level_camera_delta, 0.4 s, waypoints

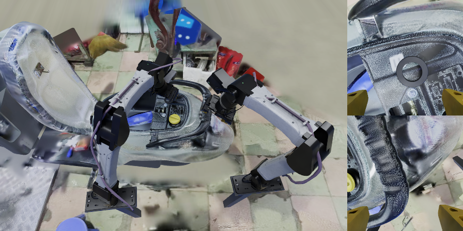R 151 714 425, -17 97 19, 88 23 -41, 67. L -58 769 579, 15 94 30, 89 0 -46, 74. Camera 1563, -2 86 51, 100 2 0

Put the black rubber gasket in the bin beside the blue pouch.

R500500500500500500501 L504508496498501500501
